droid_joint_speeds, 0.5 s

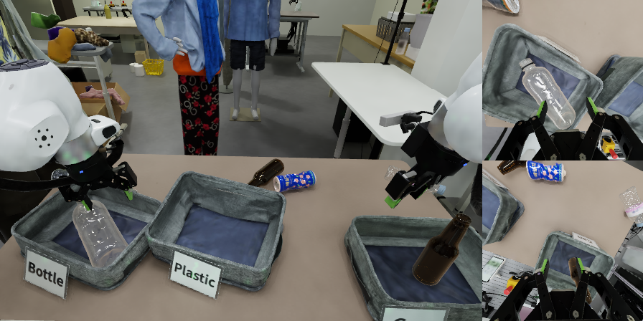R joints 13 -39 -2 -153 2 127 -13, 388 -343 189, 20 8 -98, 40 -92 1, 66. L joints -7 -21 -3 -150 -5 140 -22, 436 305 114, 17 -7 -98, 26 -96 12, 88. Camera -46 7 580, 82 -1 -57, 0 -100 2

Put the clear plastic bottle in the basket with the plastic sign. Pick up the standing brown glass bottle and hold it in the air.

[-0.15, -0.11, -0.05, 0.13, -0.09, -0.49, 0.07, 0.25, 0.15, 0.04, -0.04, 0.09, 0.03, -0.27, -0.48, 0.01]
